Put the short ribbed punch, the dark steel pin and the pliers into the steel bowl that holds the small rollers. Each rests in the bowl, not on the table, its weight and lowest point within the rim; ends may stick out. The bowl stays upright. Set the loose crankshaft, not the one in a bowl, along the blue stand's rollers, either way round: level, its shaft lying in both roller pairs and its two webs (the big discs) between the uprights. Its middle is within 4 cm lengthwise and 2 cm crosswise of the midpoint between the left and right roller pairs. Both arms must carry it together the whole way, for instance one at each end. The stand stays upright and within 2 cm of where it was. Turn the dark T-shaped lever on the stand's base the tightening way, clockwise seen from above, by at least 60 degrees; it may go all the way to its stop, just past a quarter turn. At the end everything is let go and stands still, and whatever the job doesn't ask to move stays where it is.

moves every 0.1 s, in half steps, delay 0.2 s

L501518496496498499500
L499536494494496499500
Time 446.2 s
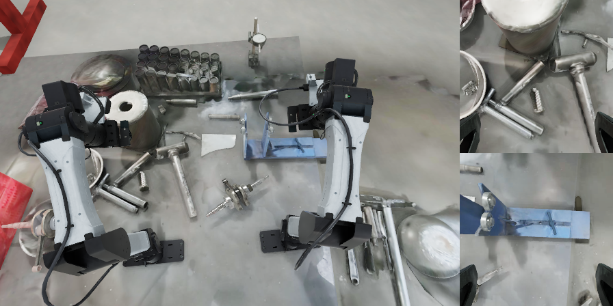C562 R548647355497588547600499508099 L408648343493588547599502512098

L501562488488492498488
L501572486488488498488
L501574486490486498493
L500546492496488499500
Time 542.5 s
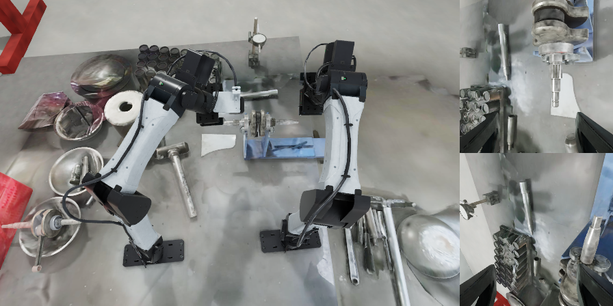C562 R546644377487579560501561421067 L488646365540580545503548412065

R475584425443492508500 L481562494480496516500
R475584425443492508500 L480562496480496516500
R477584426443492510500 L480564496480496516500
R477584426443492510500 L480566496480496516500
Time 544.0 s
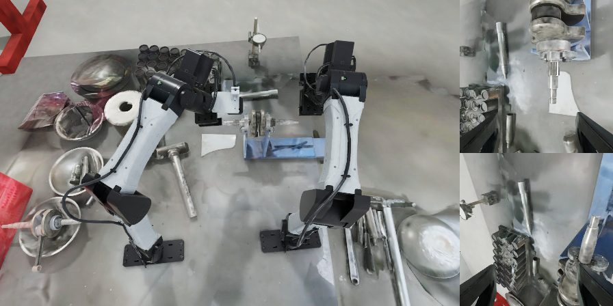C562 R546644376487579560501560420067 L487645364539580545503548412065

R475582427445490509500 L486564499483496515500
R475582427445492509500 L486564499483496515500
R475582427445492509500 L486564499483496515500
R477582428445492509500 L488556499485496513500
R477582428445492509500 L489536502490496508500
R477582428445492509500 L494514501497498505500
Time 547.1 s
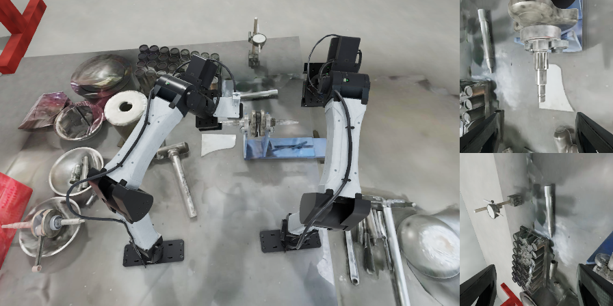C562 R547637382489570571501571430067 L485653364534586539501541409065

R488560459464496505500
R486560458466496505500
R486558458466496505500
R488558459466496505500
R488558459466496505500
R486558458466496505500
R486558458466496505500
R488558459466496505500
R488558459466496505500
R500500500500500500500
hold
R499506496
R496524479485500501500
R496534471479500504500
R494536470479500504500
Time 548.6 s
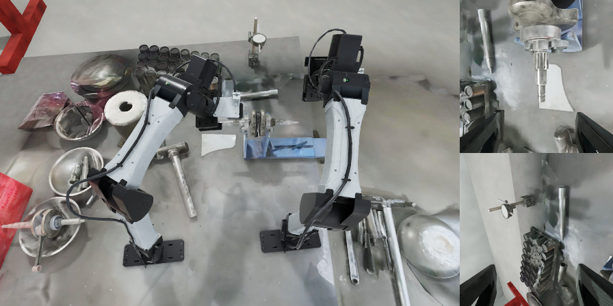C562 R548632386490563577502578437067 L485653364534586539501541409065

R494536470479500504500
R497528477483500503500
R498512491494500501500
R498504498498500500500
R499508494
R497520485489500502500
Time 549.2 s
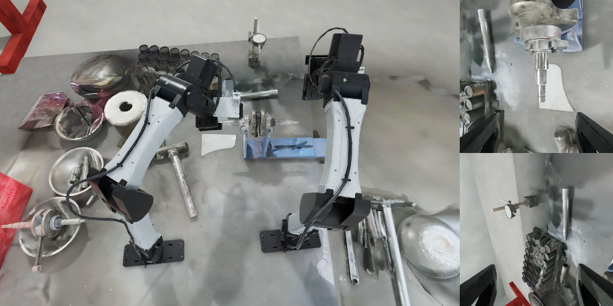C562 R548630387491560580502580440067 L485653364534586539501541409065

R496528479485500503500
R497532477483500503500
R495536474481500502500
R495538474479500502500
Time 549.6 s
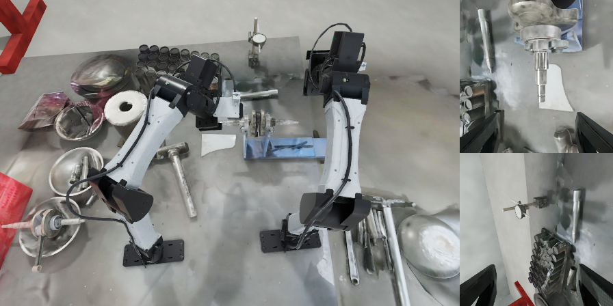C562 R549628389491556582502583444067 L485653364534586539501541409065

R496538472479500502500
R496538472479500504500
R496538472479500504500
R496538472479500504500
R496538472479500504500
R496538472479500502500
R495538474479500502500
R495536474481500502500
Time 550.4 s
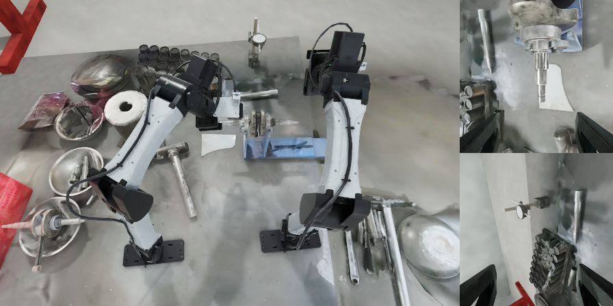C562 R549628388491557582502582443067 L485653364534586539501541409065

R497534477481498502500
R497532477481498502500
R496532479483498503500
R494530480483498503500
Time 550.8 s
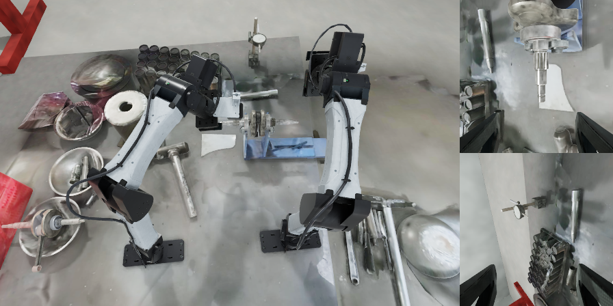C562 R549629388491558581502582442067 L485653364534586539501541409065

R494528480483498503500
R494528480485498503500
R496528481485498501500
R496528481485498501500
R496528481485498501500
R496528481485498501500
R496528481485498501500
R496526483485498501500
R495520485487498501500
R496514489492498500500
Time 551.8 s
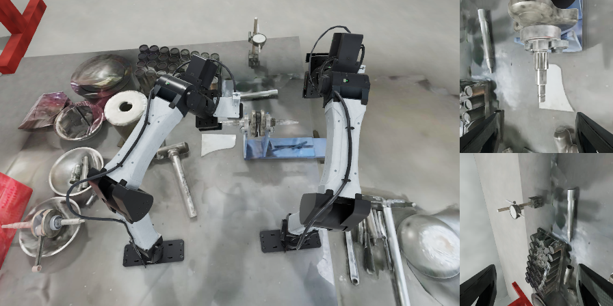C562 R548631387491561579502579439067 L485653364534586539501541409065

R497508493
R499504496
R498504498
R498504498
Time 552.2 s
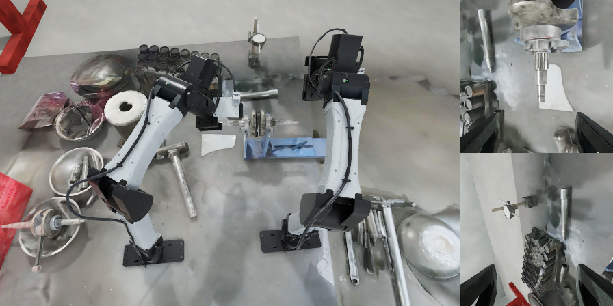C562 R548632386491563577501578437067 L485653364534586539501541409065

hold
hold
hold
hold
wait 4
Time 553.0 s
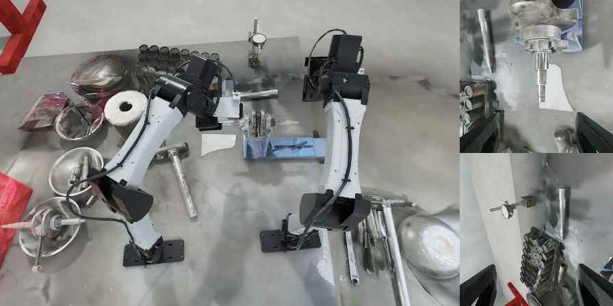C562 R548633385491563577502577437067 L485653364534586539501541409065

hold
hold
hold
hold
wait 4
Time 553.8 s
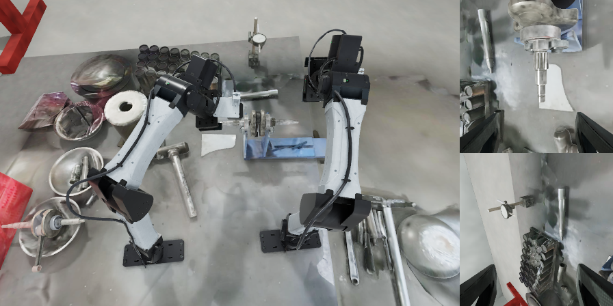C562 R548632385491563577502577437067 L485653364534586539501541409065

hold
hold
hold
hold
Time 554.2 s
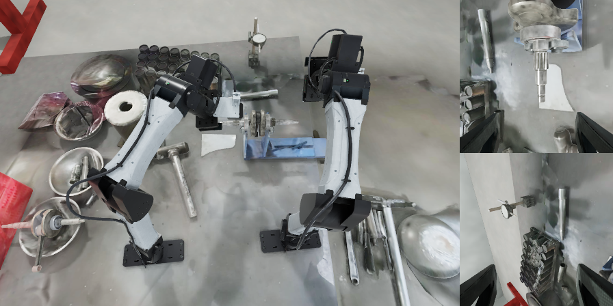C562 R548632385491563577502577437067 L485653364534586539501541409065

done
